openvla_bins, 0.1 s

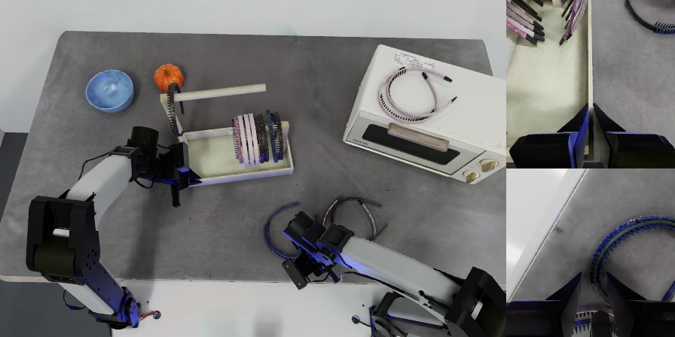R 140 210 900, -4 29 96, -57 -79 21, 29. L -147 32 954, 64 22 74, 13 92 -38, 5. Camera 929, -1 -38 -93

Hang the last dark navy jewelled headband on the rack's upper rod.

128 128 128 128 127 129 0 128 128 128 128 128 128 0
